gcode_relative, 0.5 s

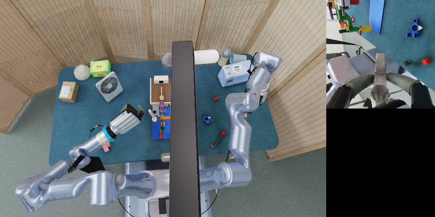R 363 -399 273, -21 77 -61, 10 -60 -79, 15, tips 3 78 130, 5 119 136, -7 87 84, -25 86 81, -44 91 80. L 316 123 404, 86 -27 -43, -2 -86 51, 32, tips -1 66 136, 1 121 144, 11 83 87, 29 84 82, 48 90 80. Camera -38 22 1253, 37 -2 -93, -8 -100 -1

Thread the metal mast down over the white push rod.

T1 G91 G1 X-31.6 Y42.5 Z8.3 A13.6 B6.5 C-11.8 S0.0
T2 G91 G1 X-0.1 Y-25.4 Z5.8 A9.7 B-12.8 C-12.1 S27.2
